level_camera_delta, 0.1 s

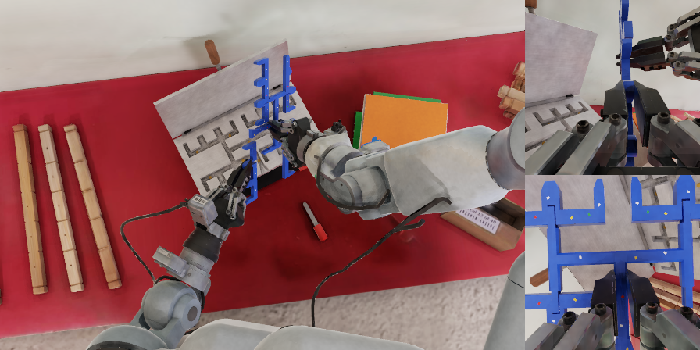R 15 1113 325, -53 67 52, 2 63 -78, 10. L -29 1110 246, 45 3 89, 78 -49 -38, 8. Camera 1431, 0 98 20, 100 0 0

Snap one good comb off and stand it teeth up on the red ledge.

R496500498500499500490 L459515489498510510492
